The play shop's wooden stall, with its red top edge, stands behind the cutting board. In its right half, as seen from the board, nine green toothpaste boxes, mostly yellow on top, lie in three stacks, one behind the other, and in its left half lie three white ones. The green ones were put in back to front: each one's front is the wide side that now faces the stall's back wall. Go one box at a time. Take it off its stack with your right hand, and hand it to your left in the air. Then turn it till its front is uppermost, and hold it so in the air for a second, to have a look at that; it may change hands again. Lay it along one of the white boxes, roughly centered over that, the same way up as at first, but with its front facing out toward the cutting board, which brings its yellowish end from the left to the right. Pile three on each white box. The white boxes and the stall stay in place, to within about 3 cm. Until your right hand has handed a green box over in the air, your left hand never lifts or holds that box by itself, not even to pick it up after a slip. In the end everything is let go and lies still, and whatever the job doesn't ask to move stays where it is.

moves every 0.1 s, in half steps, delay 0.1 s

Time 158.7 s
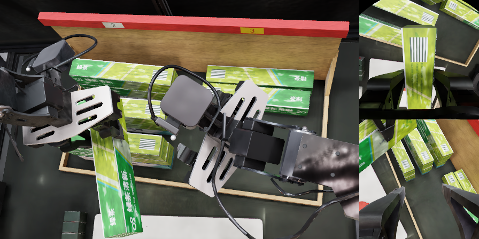C569 R473644293438570535548498588052 L439649291527596504405527485033

R567544557494476510500 L522476507498550412490
R561542553491476512500 L523472511490542408490
R550538542488478511500 L522476507482528415490
R529530525486492509500 L518484509481510441490
R521528517486490507500 L516484509477506447490
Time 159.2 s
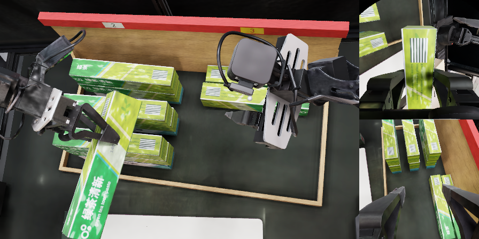C569 R487648306427565523526496596052 L443644290575563481440578519033

R510526506488492505500 L514486505482506459490
R515526511488494505500 L512488509478500451490
R512524509490490504500 L514490509473498443490
R508524506490490502500 L513496511471496443490
R504520506490496502500 L511504515472494451490
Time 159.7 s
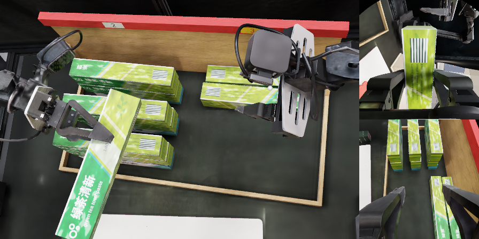C569 R490650308423562515516496599052 L444639288592526470477597513033

R500518502490500502500 L509510516476494465490
R498516502492502502500 L507512516481496477490
R498514502492502500500 L507514516485496489490
R500516502492504500500 L507514514492496496490
R502514502492502500500 L507516514494498502490
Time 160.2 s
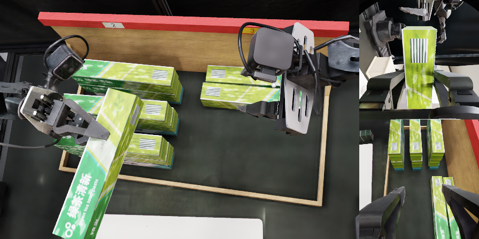C569 R490651308423562512514498599053 L445638289595501469500600502033

R502508502 L507516512
R500504500 L507518512
L507516514
L505510512
L504504506
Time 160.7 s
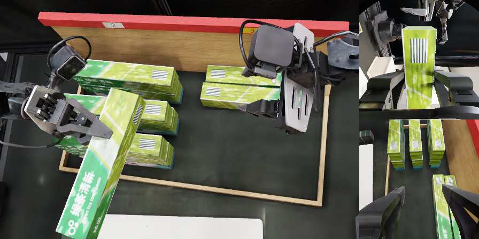C569 R491652309422562511515501599053 L445640290595502470499600501033

L502500504
L502498502
L502496500
L502496500
hold
hold
